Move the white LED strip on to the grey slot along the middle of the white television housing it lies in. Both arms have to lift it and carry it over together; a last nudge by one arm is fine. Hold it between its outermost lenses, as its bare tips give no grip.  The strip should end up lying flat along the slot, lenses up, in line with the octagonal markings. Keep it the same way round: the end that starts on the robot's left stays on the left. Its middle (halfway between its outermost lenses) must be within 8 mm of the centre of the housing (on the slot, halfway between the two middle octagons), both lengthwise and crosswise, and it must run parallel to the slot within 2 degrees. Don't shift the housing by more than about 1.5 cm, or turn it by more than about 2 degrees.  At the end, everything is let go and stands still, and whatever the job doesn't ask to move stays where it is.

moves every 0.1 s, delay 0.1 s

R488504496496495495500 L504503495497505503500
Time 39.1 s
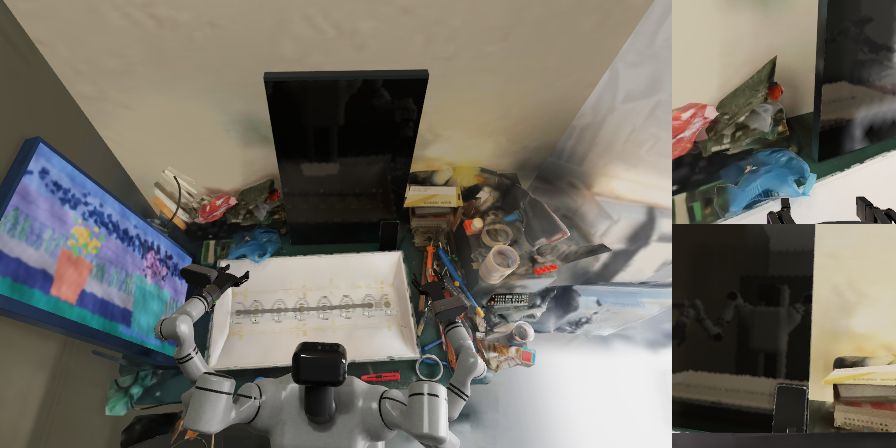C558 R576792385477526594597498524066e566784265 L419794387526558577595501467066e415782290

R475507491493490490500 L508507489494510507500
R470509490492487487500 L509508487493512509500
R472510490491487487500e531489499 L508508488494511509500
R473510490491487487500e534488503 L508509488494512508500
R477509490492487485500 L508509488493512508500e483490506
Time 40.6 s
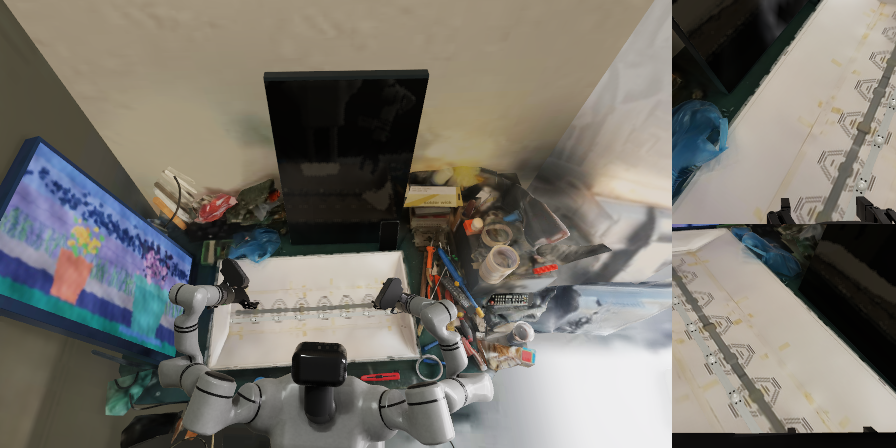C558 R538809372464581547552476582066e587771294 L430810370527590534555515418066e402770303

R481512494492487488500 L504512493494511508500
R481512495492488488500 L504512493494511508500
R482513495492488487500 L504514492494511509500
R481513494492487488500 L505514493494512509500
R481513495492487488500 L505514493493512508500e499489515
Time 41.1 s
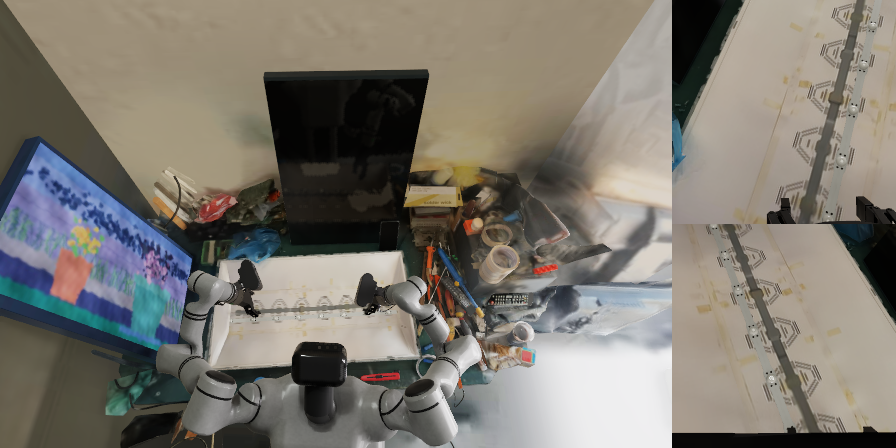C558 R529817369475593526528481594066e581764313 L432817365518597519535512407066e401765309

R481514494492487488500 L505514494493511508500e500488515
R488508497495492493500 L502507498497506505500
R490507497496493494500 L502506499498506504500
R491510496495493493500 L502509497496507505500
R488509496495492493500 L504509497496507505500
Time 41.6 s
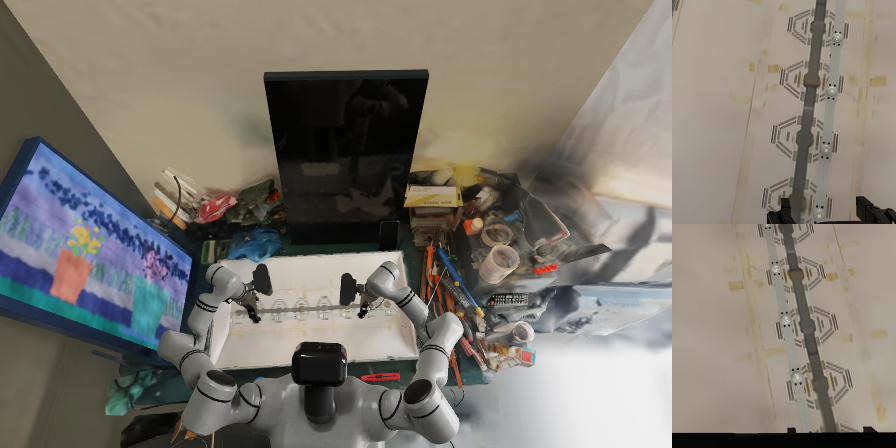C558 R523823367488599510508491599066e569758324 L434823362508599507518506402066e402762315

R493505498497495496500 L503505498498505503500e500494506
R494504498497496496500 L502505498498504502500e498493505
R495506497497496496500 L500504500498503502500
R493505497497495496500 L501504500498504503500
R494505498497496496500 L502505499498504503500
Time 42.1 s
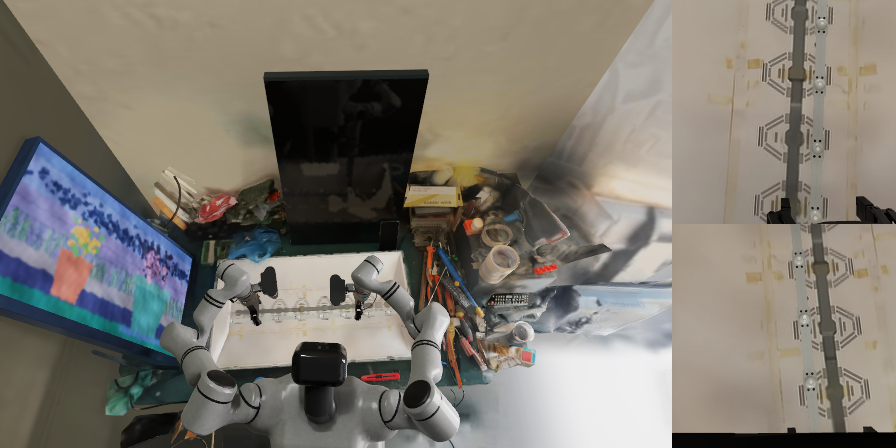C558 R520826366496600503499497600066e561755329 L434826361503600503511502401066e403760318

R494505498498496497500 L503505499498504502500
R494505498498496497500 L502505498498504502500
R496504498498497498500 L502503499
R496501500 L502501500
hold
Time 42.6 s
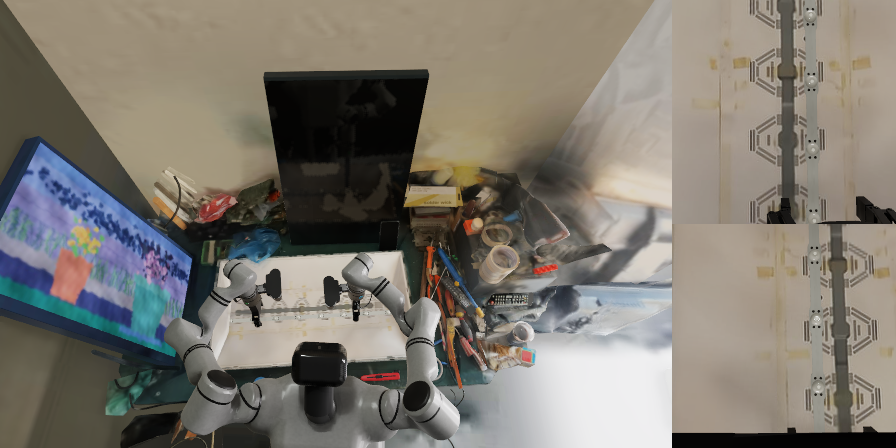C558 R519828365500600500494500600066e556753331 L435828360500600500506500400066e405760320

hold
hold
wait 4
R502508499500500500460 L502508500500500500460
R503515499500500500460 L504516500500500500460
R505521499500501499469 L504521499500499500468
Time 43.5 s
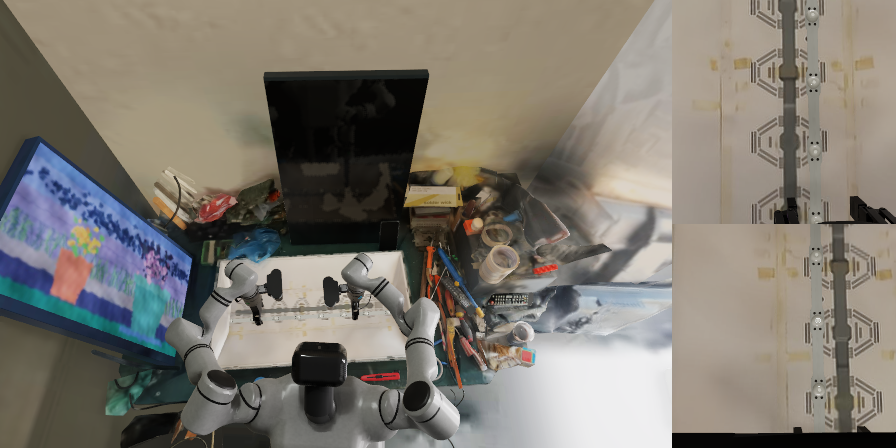C558 R518829365500600500493500600045e556754330 L436830361500600500505500400044e406760320

R503523500500501500488 L502523499500499500488
R502520500 L501520499
R501516500 L501516498
R501511500 L500511499
R501508499 L500508499
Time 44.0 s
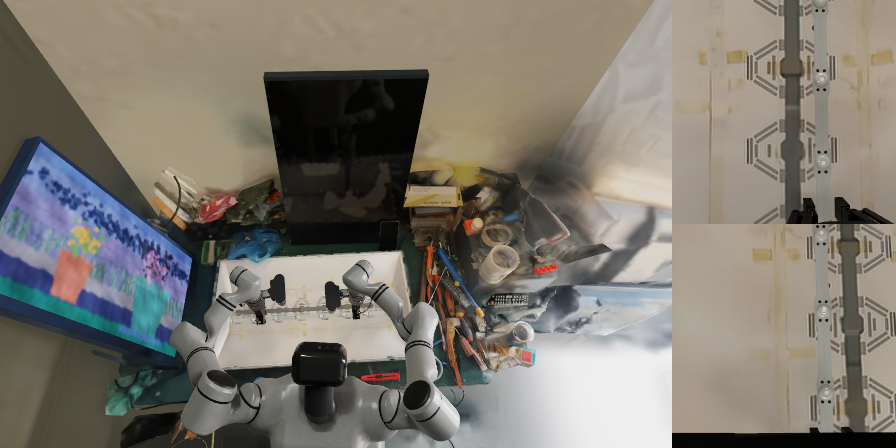C558 R519839365500600500494500600023e556757328 L437839361500600501506501400023e407764318

R501506500 L499505499
R501504500 L500504499
R501502500500500499477 L499503499500500500477
R501502500500500499478 L500502499500500500477
R501501500500500500488 L500501499499500500488
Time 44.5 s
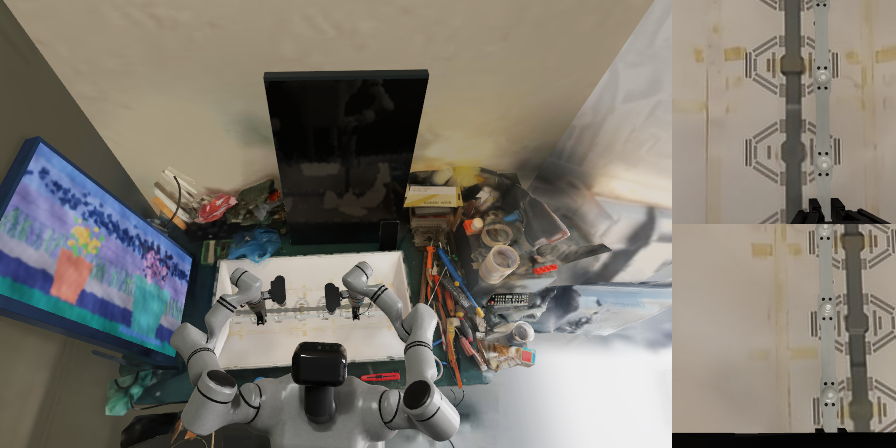C558 R519841365500600500494500600013e555758328 L437841361500600501506501400014e408765317

R501500500500500500488 L499500499499500500488
R501500500500500500488 L499500499500500500488
R501494501 L499495499
R501488501 L500489499
R501476501 L499477500
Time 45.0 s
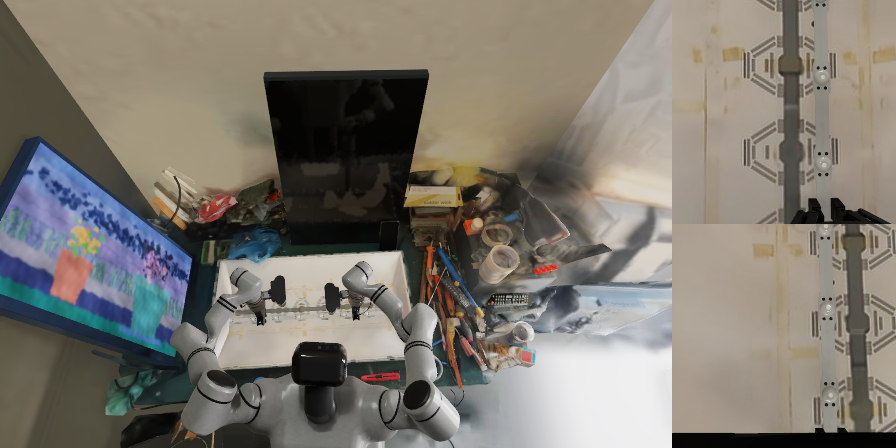C558 R519840365500600499494501600013e556758328 L437840360500600500506500400014e408764318

R500468501e507484509 L499468500
R501478502e506487507 L499478501
R501492502 L500492501
hold
hold
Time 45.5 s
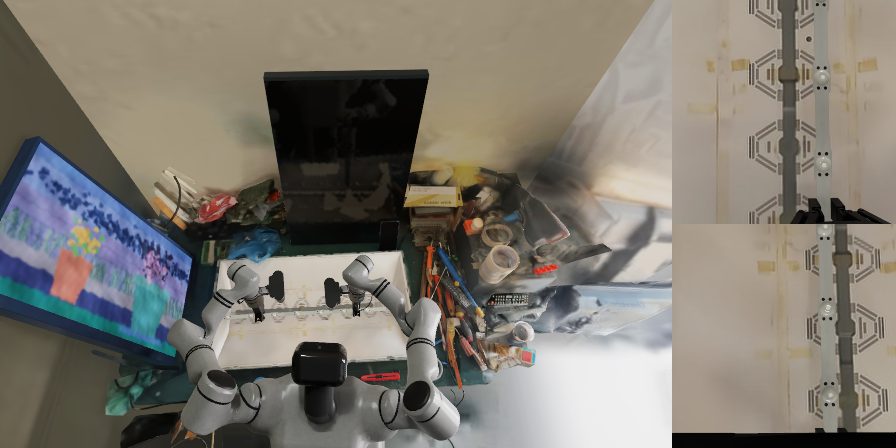C558 R519831365500600500494500600013e557753330 L437831360500600500506500400014e407761320

R505503511 L503503510
R507506520 L506505519
R507504517 L506504518
R505507510 L504508511
R504511507 L503512507
R503512506 L502512505
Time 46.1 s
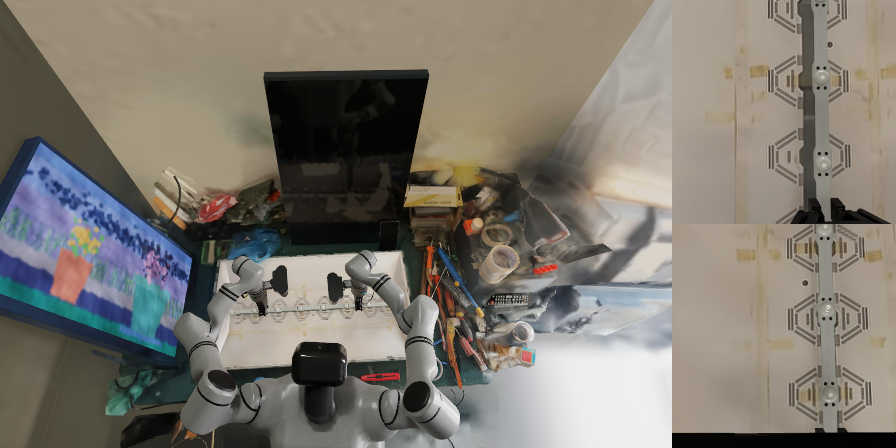C558 R521834371500600500494500600013e555752331 L439834366500600500506500400014e410760323

R502510505 L501509504
R502507503 L501507503
R501506502 L500507502
R501507501 L500507500
R501507500 L500508500
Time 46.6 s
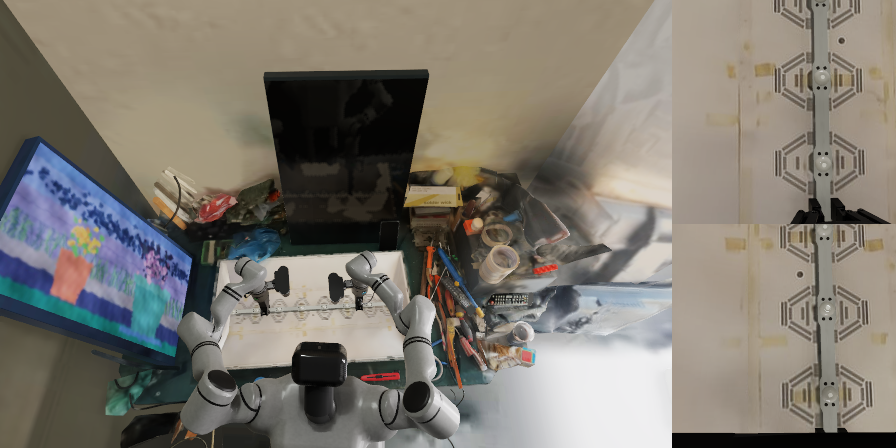C558 R522839373500600500494500600013e554752331 L439839368500600501506501400014e412761323

R501508500 L500508499
R501506500 L500506499
R501503500 L499503499
hold
hold
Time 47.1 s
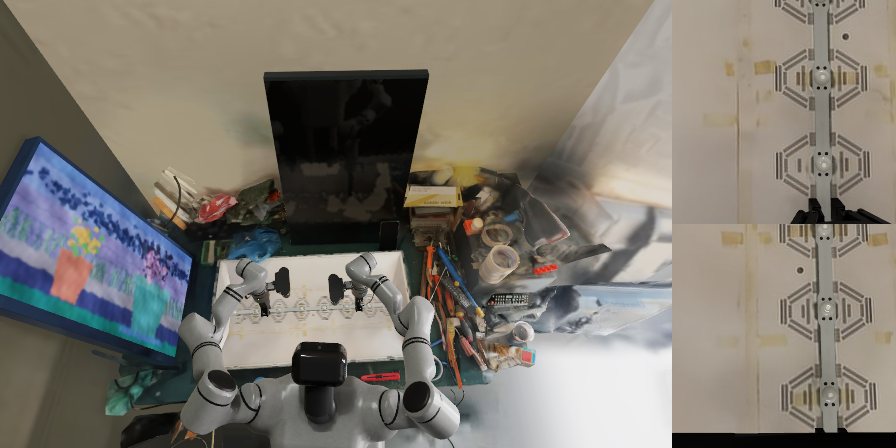C558 R522841373500600500494500600014e553753331 L439841368500600501506501400014e412762323

hold
R501500500500499500514 L500501499500500500514
R501500500500499500510 L500501499500500500510
R501500500500500500508 L500500499500500500507
R500501502
R500501502
R500501502
R500491502 L500491501
R501481502 L500481501
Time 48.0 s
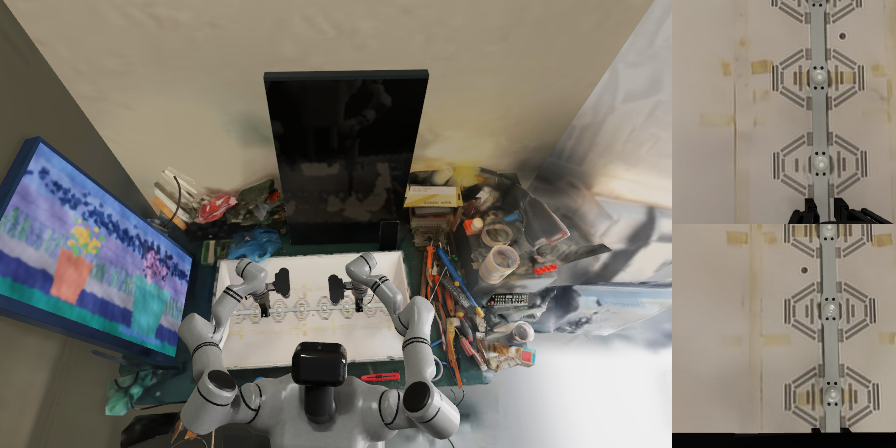C558 R522840372500600499493501600022e554752331 L440840367500600500506500400021e411761323

R506464500501500500513 L495465499500499500513
R509454499501501500512 L492454497500500500513
R519450496500501499520 L483449493500500500521
R526449493500500499514 L478449489500500501514
R518469496500500500508 L483470492500499501508
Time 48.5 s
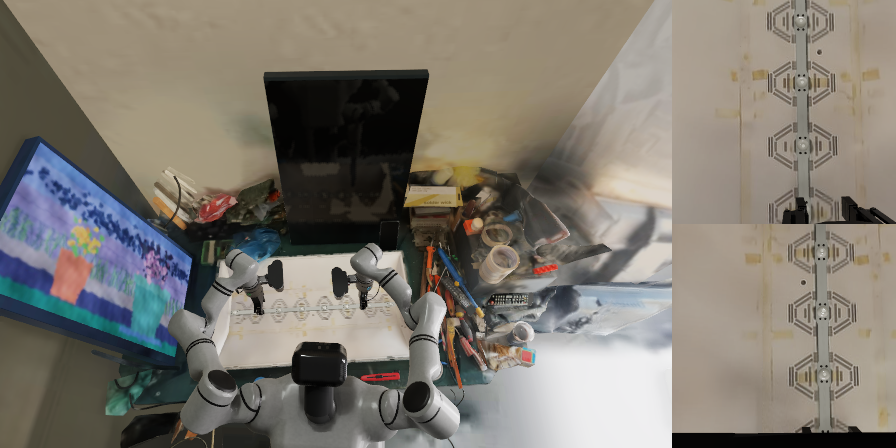C558 R526821370500600500493500600041e560748333 L436821365501600500506500400041e408756325

R509490500 L493491498
R501500500
hold
hold
hold
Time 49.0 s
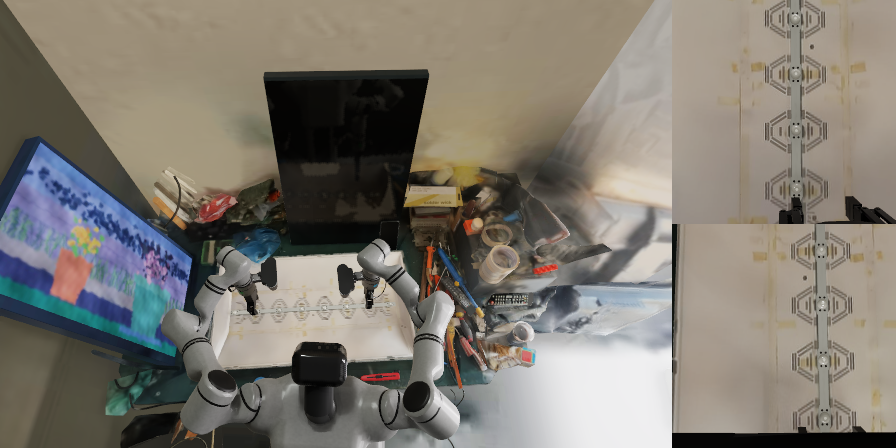C558 R529816370500600500493500600046e564745333 L433816364500600500506500400046e405753325

hold
hold
hold
hold
hold
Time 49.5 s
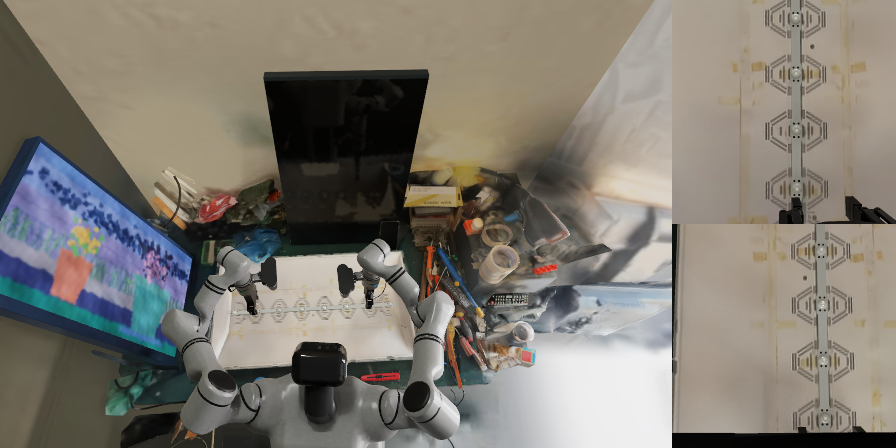C558 R529816370500600500493500600046e564745333 L433816364500600500506500400046e405753325

hold
hold
hold
hold
hold
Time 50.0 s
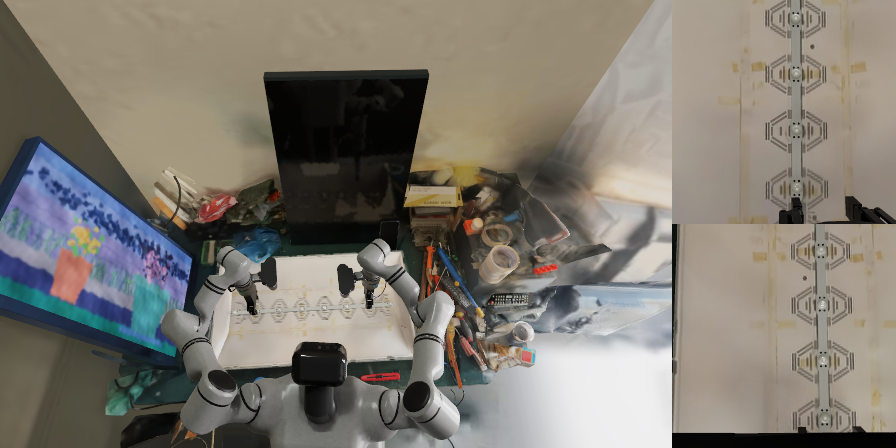C558 R529816370500600500494500600046e564745333 L433816364500600500506500400046e405753325

done
